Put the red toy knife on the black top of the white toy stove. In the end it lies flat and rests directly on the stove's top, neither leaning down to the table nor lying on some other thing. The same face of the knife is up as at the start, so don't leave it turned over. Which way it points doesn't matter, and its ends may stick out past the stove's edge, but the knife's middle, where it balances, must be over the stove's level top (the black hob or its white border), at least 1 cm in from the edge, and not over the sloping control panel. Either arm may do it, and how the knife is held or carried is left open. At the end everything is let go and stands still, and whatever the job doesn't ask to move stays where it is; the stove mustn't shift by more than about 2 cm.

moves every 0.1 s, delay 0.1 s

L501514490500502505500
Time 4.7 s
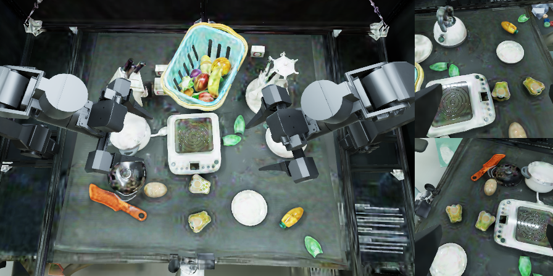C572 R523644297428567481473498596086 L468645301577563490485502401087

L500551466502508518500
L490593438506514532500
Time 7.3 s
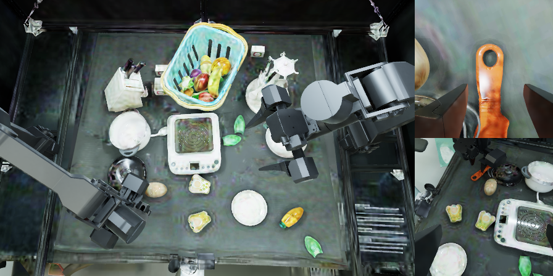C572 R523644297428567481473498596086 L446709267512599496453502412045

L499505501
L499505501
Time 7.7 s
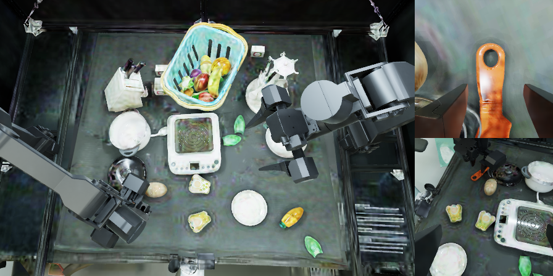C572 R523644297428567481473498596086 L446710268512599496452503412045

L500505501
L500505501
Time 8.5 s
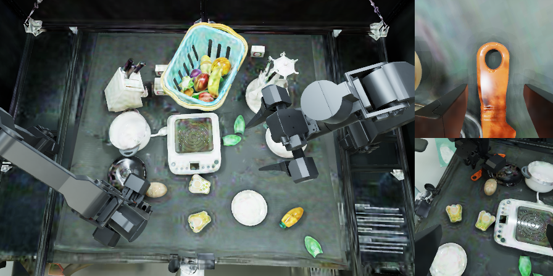C572 R523644297428567481473498596086 L446714268512599496452503412045

L500504501
L499505500
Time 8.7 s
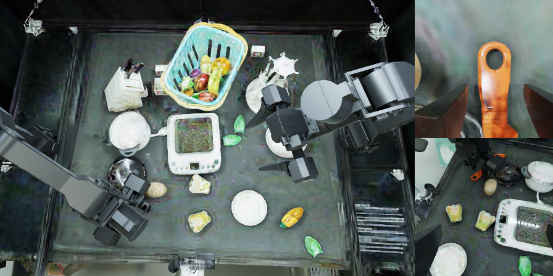C572 R523644297428567481473498596086 L446715268512599496452503412045

L499505500
L500505500
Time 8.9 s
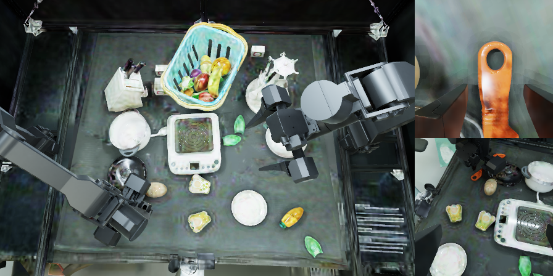C572 R523644297428567481473498596086 L446716268512599496452503412045

L500505500
L500505500
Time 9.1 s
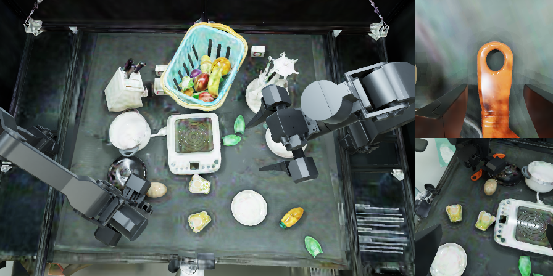C572 R523644297428567481473498596086 L446717268512599496452503412045

L500506501
L499505501
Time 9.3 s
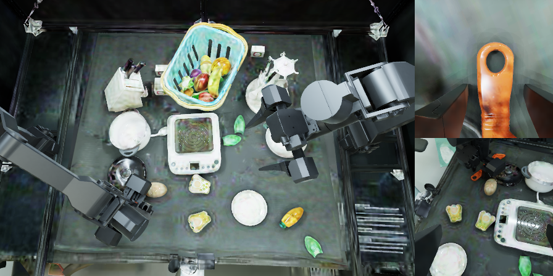C572 R523644297428567481473498596086 L446717268512599496452503412045

L500500500
L500500500
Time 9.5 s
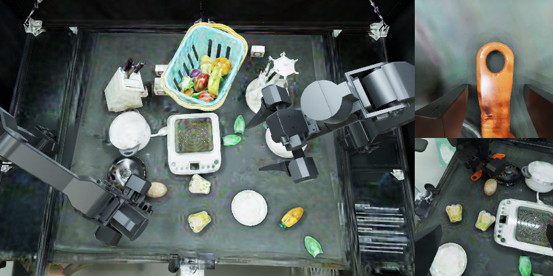C572 R523644297428567481473498596086 L446717268512599496452503412045

L501500501
hold
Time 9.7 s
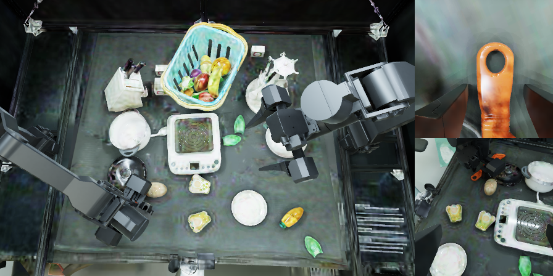C572 R523644297428567481473498596086 L446717268512599496452503412045

hold
L500500500500500499460
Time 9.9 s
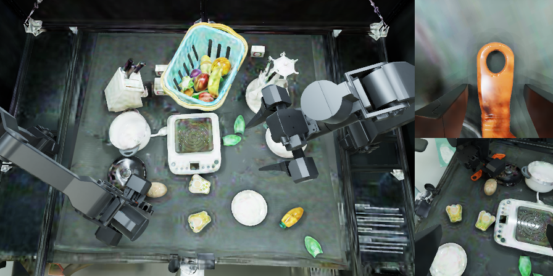C572 R523644297428567481473498596086 L446717268512599496452503412045

L499500500500500500460
L499500500500500500470
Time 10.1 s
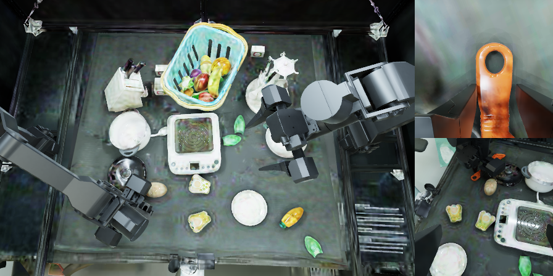C572 R523644297428567481473498596086 L446717268513599496452503412022

L500501501500500500479
L500500500500500500479
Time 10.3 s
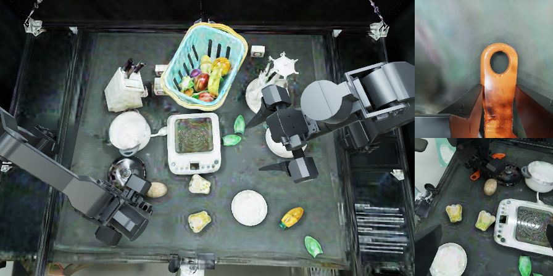C572 R523644297428567481473498596086 L446717268513599496452503412022

L499500500500500500479
L500491499
L501483498
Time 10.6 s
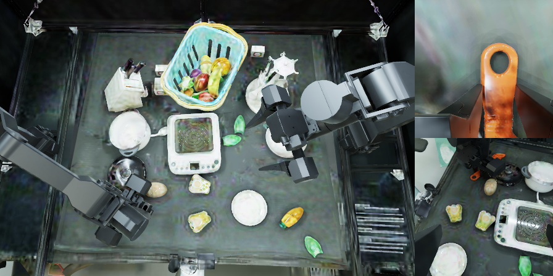C572 R523644297428567481473498596086 L446717268513599496452503412022

L505467497
L507456497
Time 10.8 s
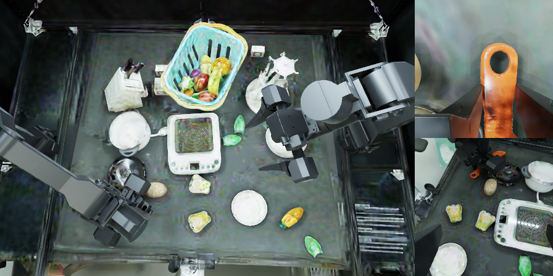C572 R523644297428567481473498596086 L446711268512599497452503412022

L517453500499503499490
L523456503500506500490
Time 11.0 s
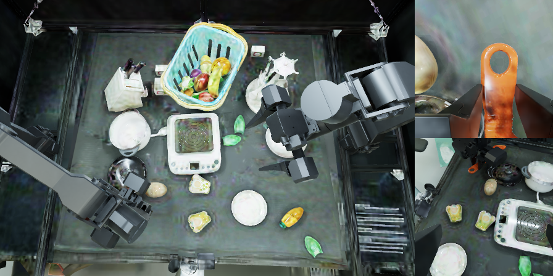C572 R523644297428567481473498596086 L449701268513599496451503413015

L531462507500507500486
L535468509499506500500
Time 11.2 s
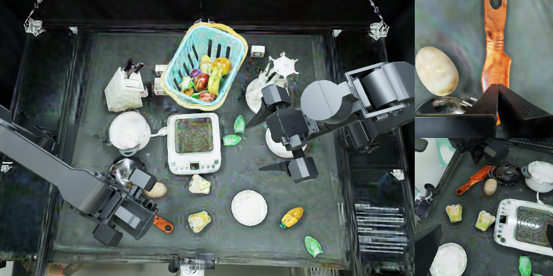C572 R523644297428567481473498596086 L455694269512599496447503415000

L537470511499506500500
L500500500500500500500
